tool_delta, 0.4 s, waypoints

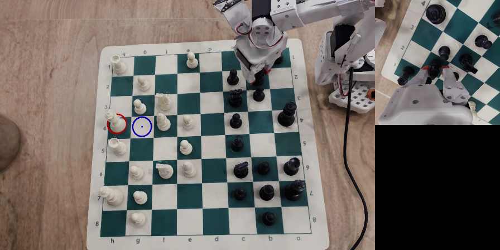R 59 524 280, 6 100 2, -85 6 -52, 19. Camera 558, -9 93 35, 100 10 0

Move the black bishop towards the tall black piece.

R501500486502501500481
